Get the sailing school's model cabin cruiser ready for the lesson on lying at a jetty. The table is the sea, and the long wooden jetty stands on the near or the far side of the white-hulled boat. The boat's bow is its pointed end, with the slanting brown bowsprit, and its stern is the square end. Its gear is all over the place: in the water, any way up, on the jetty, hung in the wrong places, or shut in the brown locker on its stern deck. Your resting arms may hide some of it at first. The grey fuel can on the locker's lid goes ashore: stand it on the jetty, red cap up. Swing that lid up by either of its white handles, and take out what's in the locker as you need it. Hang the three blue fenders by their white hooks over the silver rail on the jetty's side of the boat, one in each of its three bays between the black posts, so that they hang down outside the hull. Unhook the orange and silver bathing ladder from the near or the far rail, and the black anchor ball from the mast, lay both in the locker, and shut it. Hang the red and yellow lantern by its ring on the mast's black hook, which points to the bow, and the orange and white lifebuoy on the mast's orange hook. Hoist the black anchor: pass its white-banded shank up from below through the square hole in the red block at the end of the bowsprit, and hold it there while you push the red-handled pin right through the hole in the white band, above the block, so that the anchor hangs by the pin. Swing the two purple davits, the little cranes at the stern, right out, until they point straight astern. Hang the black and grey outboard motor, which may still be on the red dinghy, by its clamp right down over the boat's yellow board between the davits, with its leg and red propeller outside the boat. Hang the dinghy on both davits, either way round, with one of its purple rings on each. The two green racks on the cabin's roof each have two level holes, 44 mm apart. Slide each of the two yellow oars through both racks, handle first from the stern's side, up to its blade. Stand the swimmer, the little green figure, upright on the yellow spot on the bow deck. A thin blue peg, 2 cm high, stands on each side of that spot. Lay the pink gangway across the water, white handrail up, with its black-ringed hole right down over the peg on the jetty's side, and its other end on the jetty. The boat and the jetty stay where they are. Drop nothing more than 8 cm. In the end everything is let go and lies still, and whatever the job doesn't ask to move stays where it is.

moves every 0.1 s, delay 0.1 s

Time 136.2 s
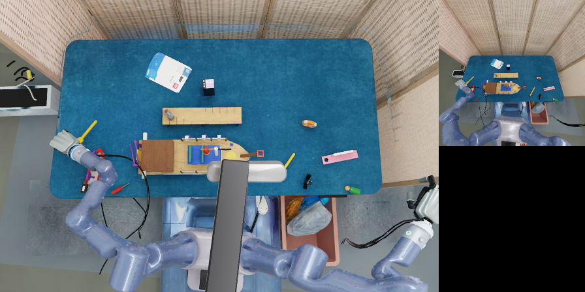C580 R654766260479582554558466574039e601692193 L353841307507600507421501561022e394767233

L535474492500505499490
L532474492500504500490
L532475492500504500490
L533475494500505500490
L536473495500506500490
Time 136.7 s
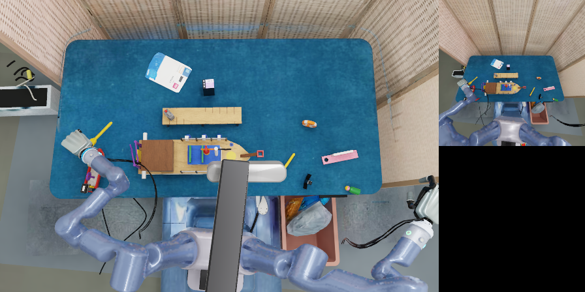C580 R654766260479582554558466574039e601692193 L372828304509599506428503569022e389761229

L539470497499507499490
L543469500499508499490e499485516
L543469502499509500490e502485521
L544471504497511500490
L545472506497512500490
